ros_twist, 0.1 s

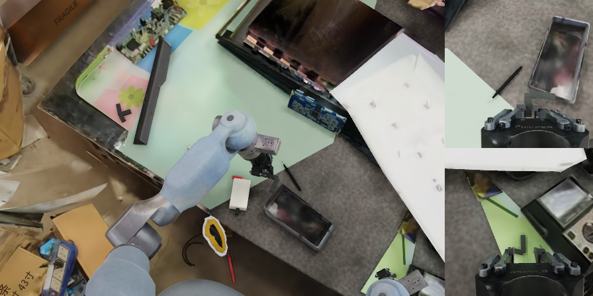R 437 -283 354, 38 -19 -91, -46 -89 0, 33. L 504 165 379, 9 -39 -92, -97 -23 0, 12. Camera 100 73 1669, 29 19 -94, 56 -83 0

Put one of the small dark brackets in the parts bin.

right_twist: {linear: {x: 0.000, y: 0.000, z: 0.000}, angular: {x: 0.00, y: 0.00, z: 0.00}}
right_gripper: {position: 0.032}
left_twist: {linear: {x: -0.078, y: -0.210, z: -0.017}, angular: {x: 0.17, y: 0.09, z: -0.47}}
left_gripper: {position: 0.000}
